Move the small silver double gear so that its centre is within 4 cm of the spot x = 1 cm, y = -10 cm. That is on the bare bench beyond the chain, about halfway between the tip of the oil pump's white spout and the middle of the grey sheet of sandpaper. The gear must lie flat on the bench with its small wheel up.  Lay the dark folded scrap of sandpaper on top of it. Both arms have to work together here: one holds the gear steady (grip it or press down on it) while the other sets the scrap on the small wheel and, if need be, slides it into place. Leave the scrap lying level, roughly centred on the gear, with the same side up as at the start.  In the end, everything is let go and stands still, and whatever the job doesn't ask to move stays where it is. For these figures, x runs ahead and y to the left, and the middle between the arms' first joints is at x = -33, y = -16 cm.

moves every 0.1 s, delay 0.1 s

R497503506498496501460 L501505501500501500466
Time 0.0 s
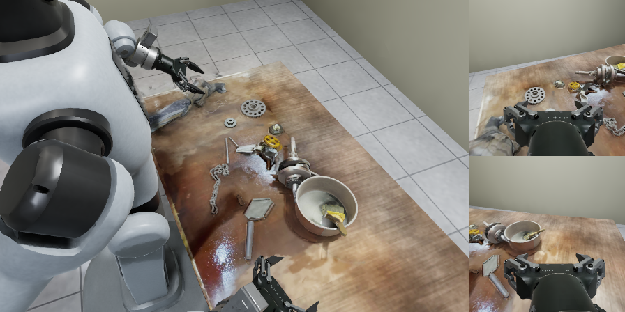C551 R533658296568555549557503418103e391621252 L475658455581558507506503400102e334611406

R495507512496491501460 L503510501500502501466
R491511520494486502460e520486465 L504516502499502501475
R489515523493483503460e528483458 L505519502499503501492e500494524
R488516526492482503463 L504522503499503501500e500492527
R488517526492482502475 L503523503500503502500
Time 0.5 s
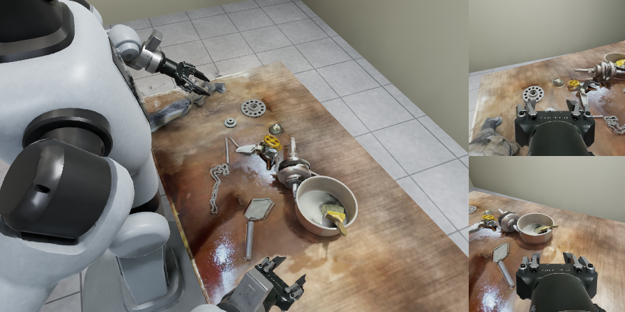C551 R530662305556562556572498431043e401616239 L477663456581558503502502400069e335611413

R488515528493482502490 L503523503499503502500
R487516527493482503500e548487466 L505521503499503501500
R487516528492482503500e555485467 L504522503499503501500
R487518528491481503500 L504522503500503502500e506499522
R487517529492481502500 L505521503500503502500e506498523
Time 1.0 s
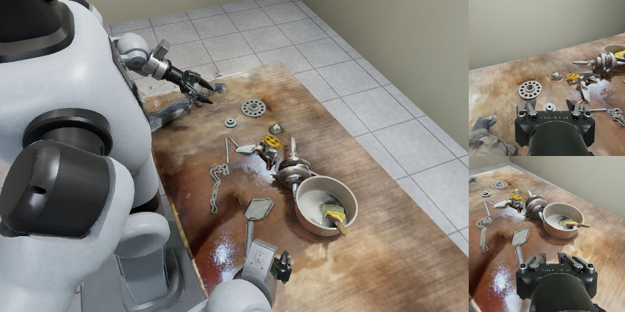C551 R524670319534572561590494457026e423611224 L479674457580560498497502400068e338612421

R487517529492482502500 L505521503499504501500
R486518530493482503500 L504521503499503501500
R487518531493482502500e570495497 L503521504499503502500
R492512519495489501500e548494499 L503514502
R492511519495490501500 L503513503500502501500
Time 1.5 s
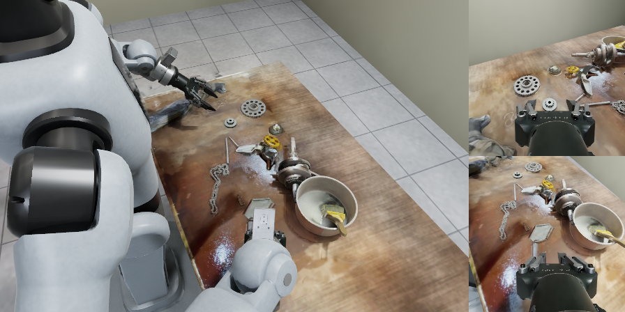C551 R518679334513580558599494487026e454609218 L482683458578562493491500400068e341613430

R489515525494487502500 L503515501
R491512524496489502500 L502514502500502501500
R492512524496490501500 L502514502
R490516525494488501500e577469517 L503514503500502501500
R490517524493487501500e582464525 L503514501499503501500
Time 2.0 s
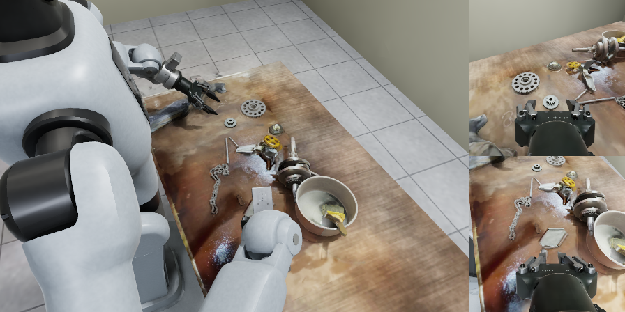C551 R512685346500584554600497505026e477608224 L484689459578562491488500401068e344615434

R490520525492488500500e582466535 L503513502
R490522527492487500500e578471545 L502514503500502501500
R489523527492487500500e569478549 L502513502
R495517519494490499500e547485539 L502509502500501501500
R497512514497495499500 L501508500
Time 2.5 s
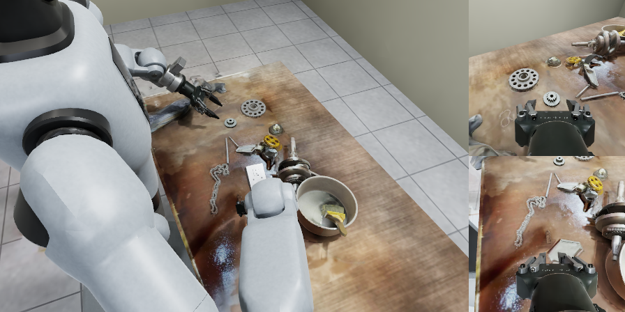C551 R506693359489589545597500524026e507598238 L485695459576563488484499401068e348617438

R496510513498497500500 L501507501500502501500
R494508512499497500500 L501507501
R497506510 L501505502
R496506508499499500500e512495515 L500505500
R496505506e513492516 L501503500
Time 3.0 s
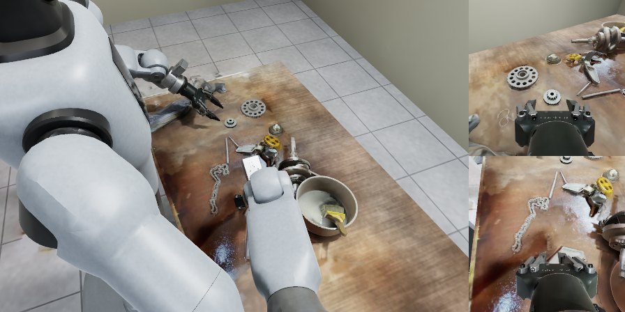C551 R504697365487590542596500528026e516597248 L486698460576564486483499402068e349618439

R499504505499498500500 L501503500
R498504504 L500503501
R498503505 L500503501500501500500
R497503505499499500500e511490514 L500503501
R497504504e513486515 L500502501
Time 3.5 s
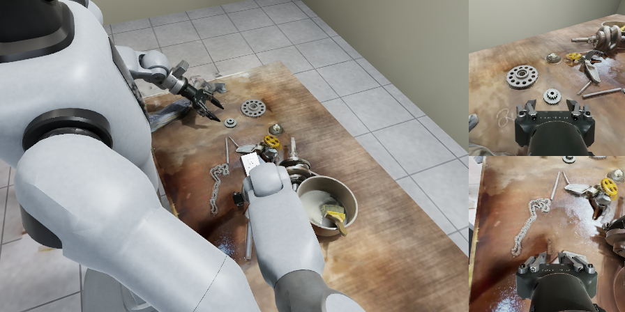C551 R503699368486590541596501529026e520596253 L486699460576564486482499402068e350619440

R501502501
hold
hold
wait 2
R498506503 L508506497
R497511505 L515510495
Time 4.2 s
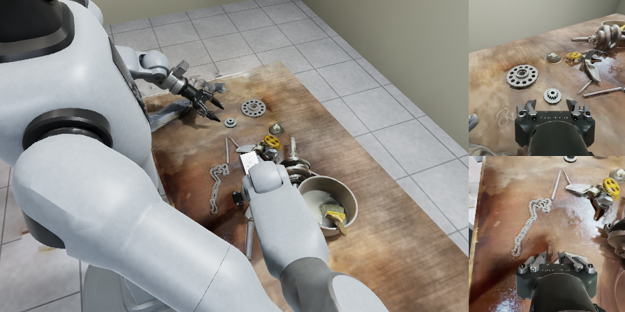C551 R503699369486590540595501530026e523592257 L486700460576564485482499402068e350619440

R496512505 L516510495
R497510504e509493515 L512509497
R498506503e511486515 L506506498
R500506502 L503506499
R500507502 L503506500
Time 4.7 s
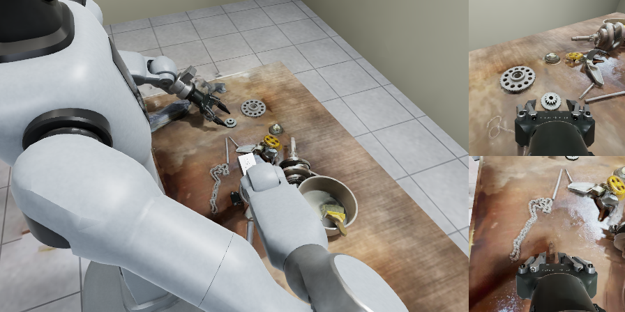C551 R502703371486590541595502530026e526592262 L492703458576564485481499402068e355623441

R498507503 L503506500
R498507502e508491514 L503505500
R498507503e509488517 L503505500
R501506501 L503505500
R499506502 L502505500
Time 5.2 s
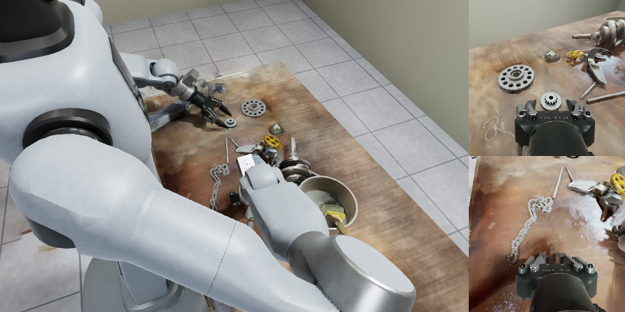C551 R501707373486590541595501530026e529589268 L494706457575564485481499402068e357625441

R499504502 L501503500
R498502501e505492509
Re504491508
hold
hold
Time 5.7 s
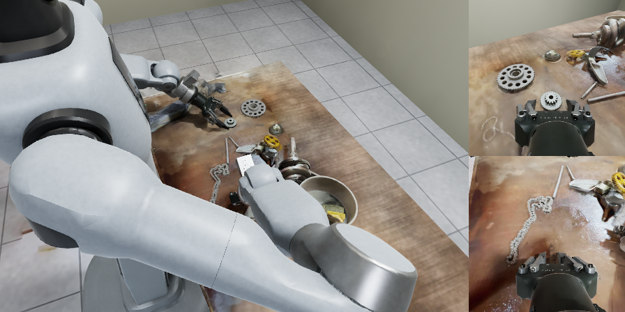C551 R501708373486590541595501530026e530588271 L494707457575564485481499402068e357626441

hold
R500501500500499500474 L500500500500500500460
R500502500500499500474 L500500500500500500460
R501501500500500500484 L500500500500500500460
R500501499500500500488e502494504 L500500500500500500460
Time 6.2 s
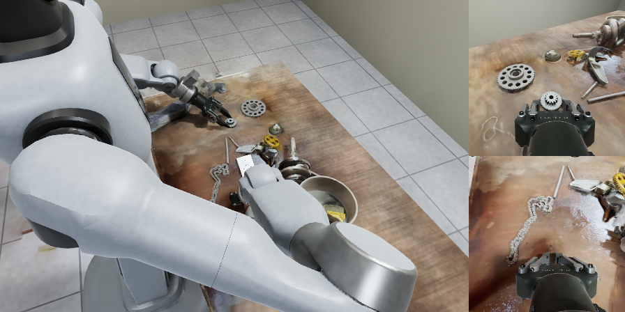C551 R501708373486590541595501531012e530588271 L494707457575564485482499402048e357626441

R500501499500500500488e502494504 L500500500500500500460
R500501499500500500488 L500500500500500500460
R501497499500503500490 L501492496500503500490
R501494499500505500490 L502483491500505500490
R499490501500508501490 L505477481500507500490
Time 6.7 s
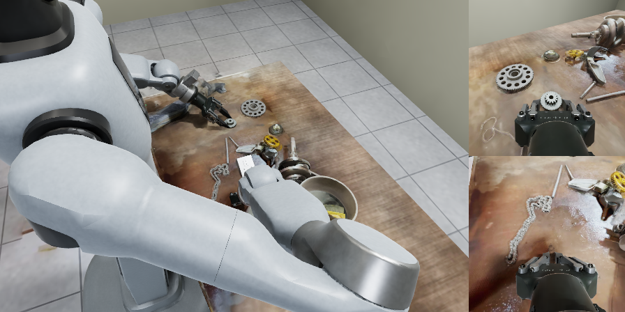C551 R502708373487590541596501528012e531586272 L494706456575564484479499402048e357625442

R499489503500509501490e502492501 L507477471500509500490
R499490503501508500490e504488505 L507480470499508499490
R500490503500507499490 L507485468500508499490
R499491503500508500490 L506490465500509500490
R499490506501508500490 L508489463500509500490
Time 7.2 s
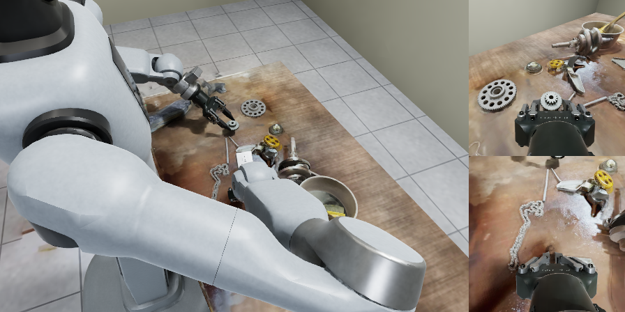C551 R502703373493590542599501513012e531584271 L496698443572565474467499406048e358622446

R500492506501508501490e504491509 L508490463500509499490
R500492507500508501490e506487514 L508492461499509499490
R504493507500507499490 L508494462499509499490
R501495508500508500490 L508496463500509499490
R500496510500509500490e503498512 L507498462500509500490
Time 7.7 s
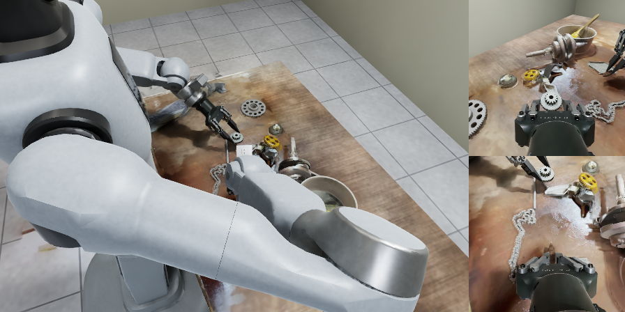C551 R504700376500590543600501498012e532582274 L500695425567564463453499412048e362624448

R500496511501508500490e504495516 L507499462500509500490
R501497508501505500490 L507500463500509499490
R501499505500504500490 L507503463499509500490
R501499505500504500490 L507504463499509500490
R500498505e503494510 L507508467500508500490
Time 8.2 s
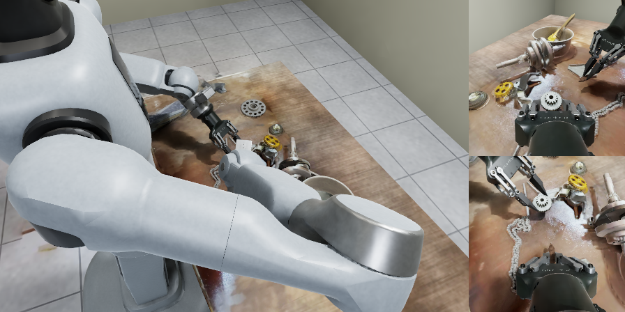C551 R505699379505590542599501486012e533582278 L503697407561564453440499420048e369628450

R500499503e503490511 L505511470500507500490
L504511475499506500490
L503509480499505500490
L502505488500504500490
L501506492500503500490
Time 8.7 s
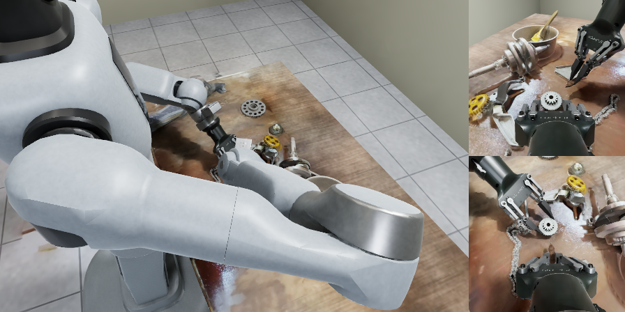C551 R505699380505590543599501485012e534580281 L505702394555564447432499427048e376634449

Re502493507 L502507494500503500490
Re502492508 L500509494
L501506496499502499490
L500505496
L501505497500502500490
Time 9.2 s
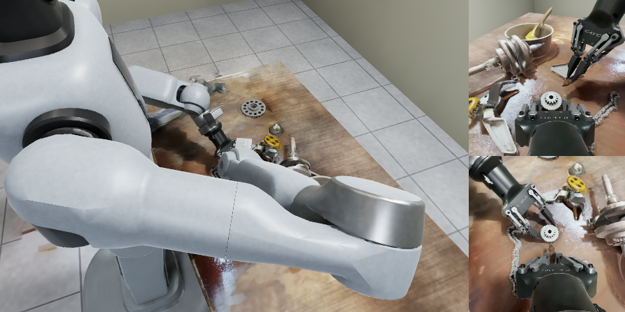C551 R505699380505590543599501484012e534578283 L505705392553564445429499430048e378635449

L501504496e506501503
L501504496
L500504497500501500490
Re501496504 L500502498
Re501496504
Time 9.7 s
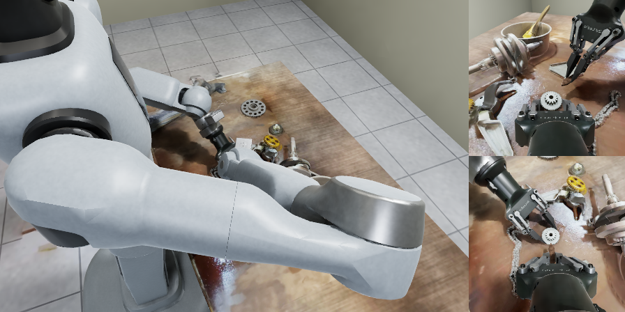C551 R505699380505590543599502484012e534578283 L506707390552564444427499431048e380636449

hold
hold
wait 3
R501501512
R502501521
R503500521
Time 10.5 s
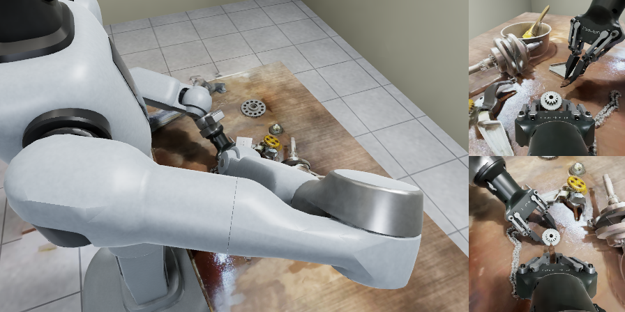C551 R505699382505590542599502484012e535577286 L506707390552564444427499431048e380636449

R503503516
R502505514
R500504513
R501503511
R500503508
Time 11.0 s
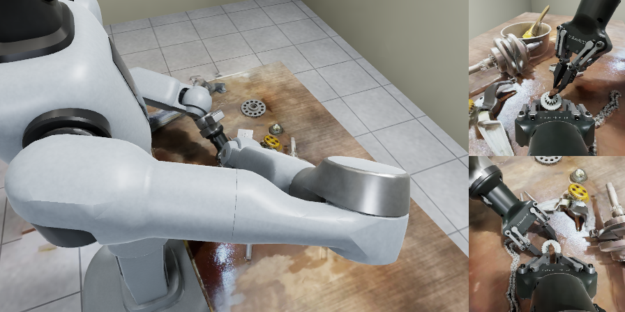C551 R506701390505590543599501484012e535580292 L506707390552564444427499431048e380636449

R500504506
R500505505
R500505505
R500504505
R499503504
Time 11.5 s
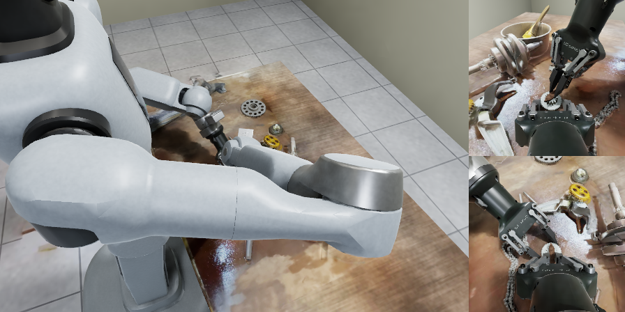C551 R506703392505590542599501484012e535581295 L506707390552564444427499431048e380636449

R500501503
hold
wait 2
R499500500500500500514
R499499500500500500513
R499500500500500500511
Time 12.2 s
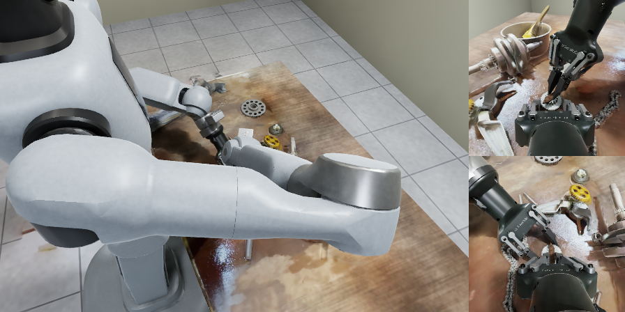C551 R507704393505590543599501484017e535582296 L506707390552564444427499431048e380636449

hold
hold
hold
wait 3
R499496498 L499501500500500500522
R499491496 L499500500500500500522
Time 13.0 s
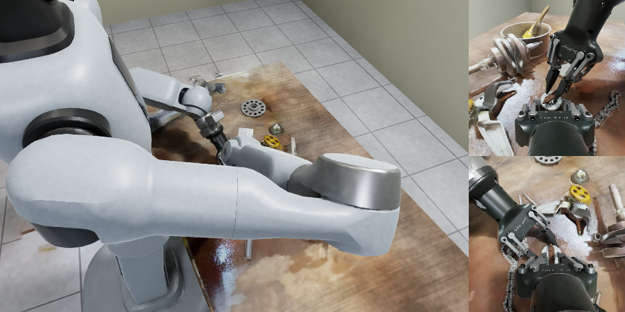C551 R507703393506590543599501484023e535582296 L506707390552564444427499431048e380636449

R501483495 L499499501500500501520
R503477495 L501495501500500500507
R502472495 L500484503
R502471495 L498473505
R502470495 L497457507
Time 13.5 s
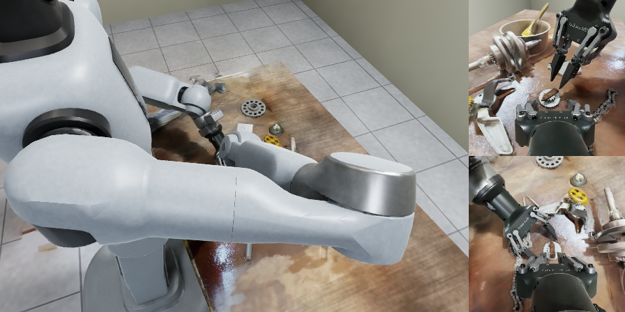C551 R505696390505591542599502485023e535577291 L504707391551565444427498431070e380635450

R502470494 L496447508
R502480497 L500462504
R502491501e500490501 L503482499
R502498501e500494504 L501495498
R502498501 L502495498
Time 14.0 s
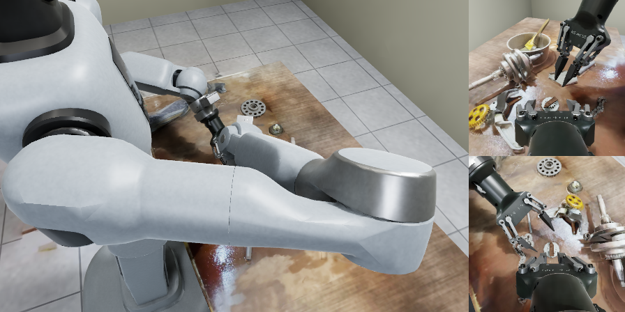C551 R505687387505590543599502484023e535570287 L502693394551565444427499431070e376629455

R502499501 L502495499
R502498501 L502495499
R502498501 L503495499
R502498501 L503494499
R502499501 L503494499
R502499501 L503495499
R502499501 L503495499
R502499501 L503495499
R502499501 L503495499
L503495499
L502495499
L502497500
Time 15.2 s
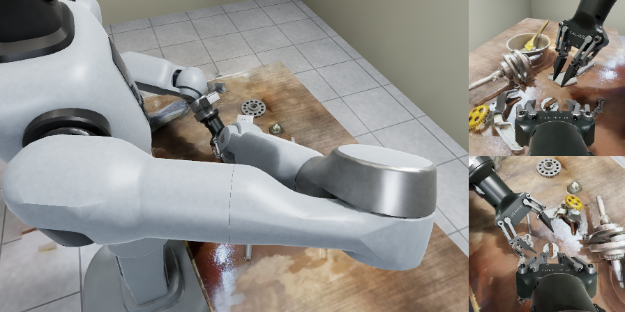C551 R505686388505590543599502484023e535569288 L502692393552565444427499432070e376629455

L501498500
hold
hold
hold
hold
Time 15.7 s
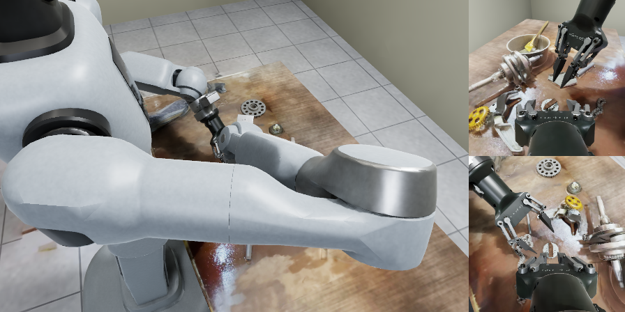C551 R506686388505590543599502484023e535569288 L502691393552564444427499432070e376629455

hold
hold
hold
hold
hold
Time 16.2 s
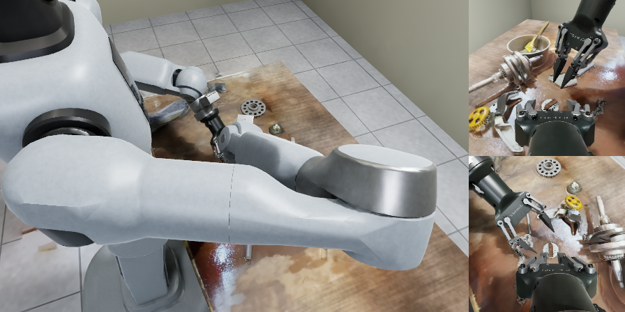C551 R506686388505590543599502484023e535569288 L503691393552564444427499432070e376629455

hold
hold
hold
hold
hold
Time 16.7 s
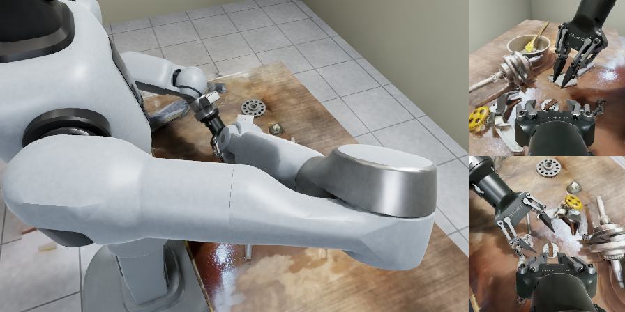C551 R506686388505590543599502484023e535569288 L503691393552564444427499432070e376629455

done
